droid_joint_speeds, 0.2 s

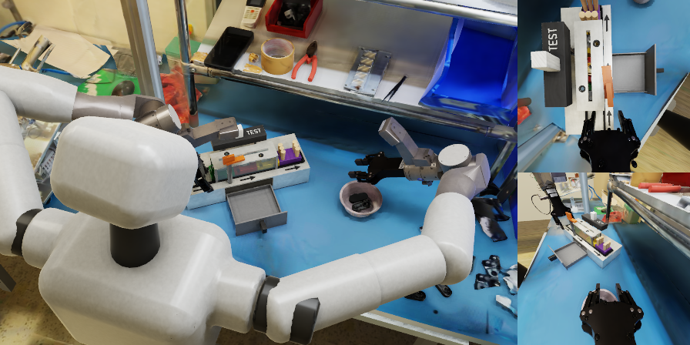R joints 84 51 -111 -45 71 -20 75, 533 -281 121, 17 82 -54, 98 -18 3, 37. L joints -110 40 121 -113 -111 47 16, 403 79 93, 22 -27 -94, -83 -56 -3, 53. Camera -310 -292 1108, 60 19 -78, 31 -95 0

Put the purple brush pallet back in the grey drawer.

[0.56, 0.18, -0.25, -0.94, -0.85, 0.28, -0.67, 0.40, -0.37, 0.25, -0.10, -0.19, -0.20, 0.32, -0.07, 0.24]
